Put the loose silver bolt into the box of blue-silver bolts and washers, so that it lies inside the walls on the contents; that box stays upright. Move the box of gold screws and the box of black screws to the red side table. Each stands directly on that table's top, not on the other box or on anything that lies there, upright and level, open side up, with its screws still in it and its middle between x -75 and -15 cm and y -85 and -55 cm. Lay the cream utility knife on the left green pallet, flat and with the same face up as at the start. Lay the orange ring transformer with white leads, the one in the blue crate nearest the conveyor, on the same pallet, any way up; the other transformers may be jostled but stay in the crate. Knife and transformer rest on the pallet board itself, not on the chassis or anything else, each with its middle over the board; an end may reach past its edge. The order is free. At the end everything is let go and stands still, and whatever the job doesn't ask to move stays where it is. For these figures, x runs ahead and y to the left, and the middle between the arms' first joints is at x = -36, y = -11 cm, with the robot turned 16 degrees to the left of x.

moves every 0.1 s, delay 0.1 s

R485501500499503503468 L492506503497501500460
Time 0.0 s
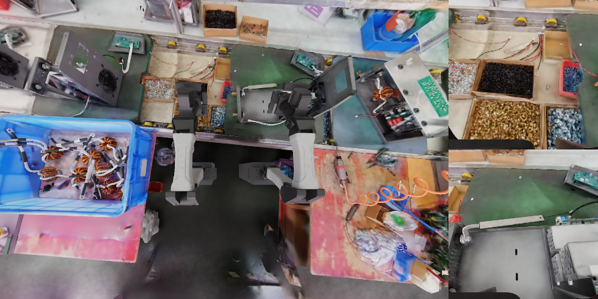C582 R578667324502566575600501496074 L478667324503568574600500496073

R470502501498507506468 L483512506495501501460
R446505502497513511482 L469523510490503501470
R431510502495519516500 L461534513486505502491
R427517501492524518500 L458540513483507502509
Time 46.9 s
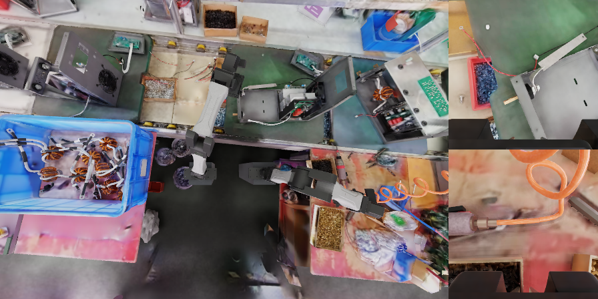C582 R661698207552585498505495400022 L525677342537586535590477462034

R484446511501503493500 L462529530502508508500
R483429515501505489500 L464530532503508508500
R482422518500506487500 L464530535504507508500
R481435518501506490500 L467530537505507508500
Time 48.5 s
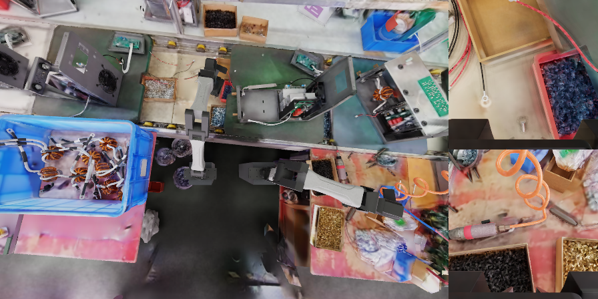C582 R652670213562578492494495400030 L500713362525592531588492453034

R501502501 L499499505
R501502501 L500499505
L501499504
L501498504
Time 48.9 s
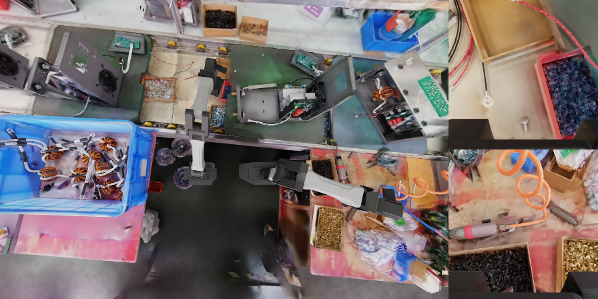C582 R652670213562578493494495400030 L500713362524592531588493454034

L502497503
L502497502
L502497501
L501498500
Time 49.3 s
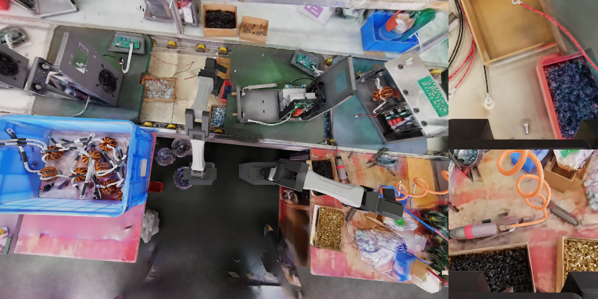C582 R652670213562578493494495400030 L500713363523592532588494454034

hold
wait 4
L500502498
L500505496
L500506495
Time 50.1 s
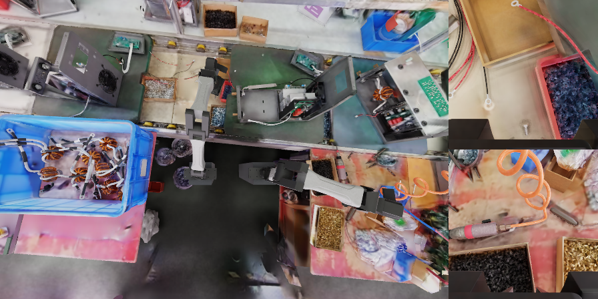C582 R652670213562578493494495400030 L500713363523592533588494453034

L500509495
L500508495
L501506497
L501506498
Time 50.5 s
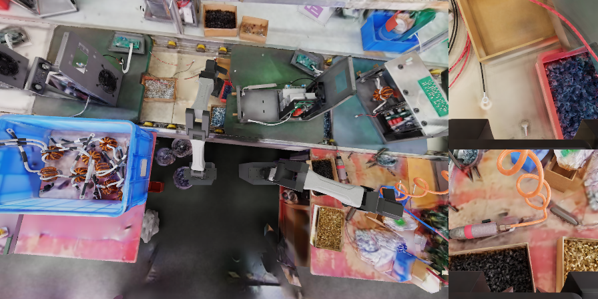C582 R652670213562578493494495400030 L500716362523592531588493453034

L501505499
L501504500
L501505499
L501507498
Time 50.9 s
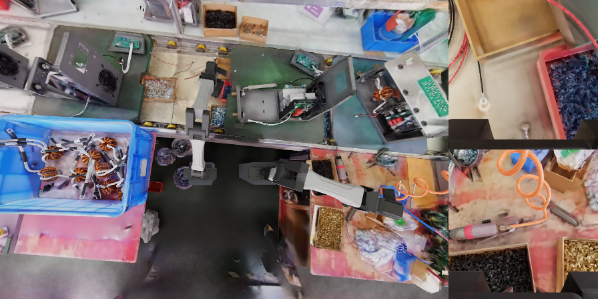C582 R653670213562578493494495400030 L500718362523592532588494453034

L501507497
L501508498
L501509498
L501509498
